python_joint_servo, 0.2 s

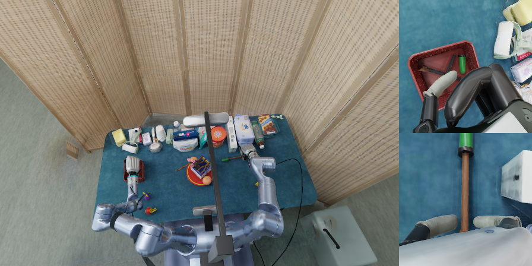R joints 75 -88 -37 -66 -28 42 17, 503 -291 29, -6 34 -94, 100 6 -5, 19, tips -8 94 115, -23 118 144, -32 80 99, -43 85 79, -59 88 69. L joints -27 -80 -14 -82 -123 -69 -107, 467 438 121, 36 27 -89, 93 -22 31, 26, tips 13 93 119, 34 123 143, 27 81 76, 46 85 70, 60 86 57. Camera -117 35 1324, 54 -3 -84, -8 -100 -2
right.servo_j([1.315, -1.532, -0.652, -1.161, -0.491, 0.727, 0.299])
right.gripper.move(0.019)
right.move_thumb(-0.008, 0.094, 0.115)
right.move_index(-0.023, 0.118, 0.144)
right.move_middle(-0.032, 0.080, 0.099)
right.move_ring(-0.043, 0.085, 0.079)
right.move_little(-0.059, 0.088, 0.069)
left.servo_j([-0.476, -1.398, -0.241, -1.431, -2.154, -1.204, -1.869])
left.gripper.move(0.026)
left.move_thumb(0.013, 0.093, 0.119)
left.move_index(0.034, 0.123, 0.143)
left.move_middle(0.027, 0.081, 0.076)
left.move_ring(0.046, 0.085, 0.070)
left.move_little(0.060, 0.086, 0.057)

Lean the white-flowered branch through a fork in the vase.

right.servo_j([1.312, -1.536, -0.653, -1.158, -0.486, 0.729, 0.297])
right.gripper.move(0.022)
right.move_thumb(-0.008, 0.095, 0.114)
left.gripper.move(0.032)
left.move_thumb(0.013, 0.094, 0.118)
left.move_index(0.034, 0.122, 0.143)
